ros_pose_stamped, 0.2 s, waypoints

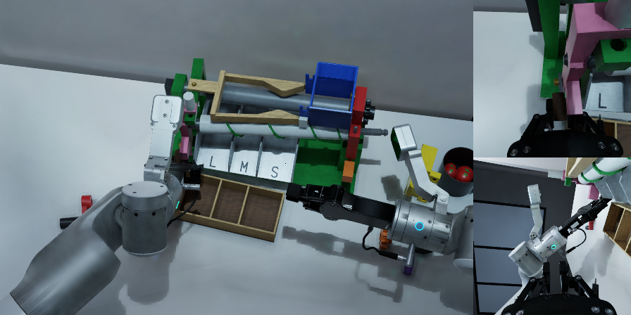R 542 -32 173, 14 99 -2, 16 -4 -99, 12. L 632 163 47, 72 2 -70, 7 -100 5, 15. Camera 103 -15 1043, 48 8 -87, 15 -99 0
right_pose: {position: {x: 0.5425, y: -0.0315, z: 0.1731}, orientation: {x: -0.714, y: -0.008, z: -0.107, w: 0.691}}
right_gripper: {position: 0.0121}
left_pose: {position: {x: 0.6317, y: 0.1631, z: 0.0465}, orientation: {x: 0.920, y: 0.044, z: 0.390, w: 0.008}}
left_gripper: {position: 0.0147}

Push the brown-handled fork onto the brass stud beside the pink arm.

right_pose: {position: {x: 0.5427, y: -0.0315, z: 0.1732}, orientation: {x: -0.714, y: -0.008, z: -0.107, w: 0.691}}
right_gripper: {position: 0.0113}
left_pose: {position: {x: 0.6318, y: 0.1628, z: 0.0450}, orientation: {x: 0.922, y: 0.044, z: 0.385, w: 0.008}}
left_gripper: {position: 0.0000}
